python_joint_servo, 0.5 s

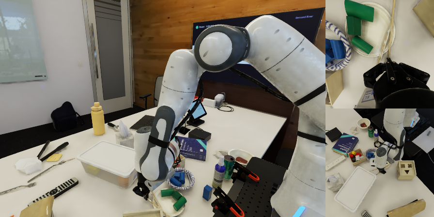R joints 21 52 -1 -120 4 172 17, 495 171 17, 0 0 -100, 5 100 0, 4. Camera 92 549 642, 61 -72 -34, -76 -65 3
arm.servo_j([0.361, 0.900, -0.017, -2.088, 0.072, 2.994, 0.293])
arm.gripper.move(0.004)

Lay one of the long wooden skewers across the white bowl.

arm.servo_j([0.366, 0.808, -0.022, -2.149, 0.070, 2.961, 0.295])
arm.gripper.move(0.000)
